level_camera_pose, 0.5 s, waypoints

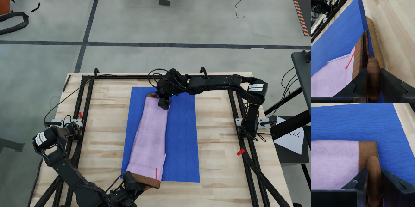R -13 816 448, -75 65 12, 16 1 99, 12. L -70 791 -13, 80 51 31, -17 68 -71, 12. Camera 919, -2 90 44, 100 2 0
R497704362425565512516501599012 L483698247580551531483568429012

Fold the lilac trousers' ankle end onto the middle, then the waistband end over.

R497704362426567513518500598000 L483698247580551531484569429000
